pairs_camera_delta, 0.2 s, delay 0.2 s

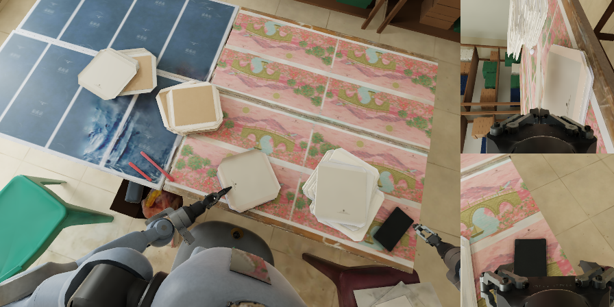R 678 284 829, 29 -3 96, 71 68 -19, 102. L -2 134 925, 81 -47 35, -17 39 91, 2. Camera 994, 1 -29 -96

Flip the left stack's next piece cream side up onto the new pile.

R: grip=+1 | L: position x=+0 y=+2 z=+11 rotation rx=+0.3 ry=+0.0 rz=-0.1 grip=-2
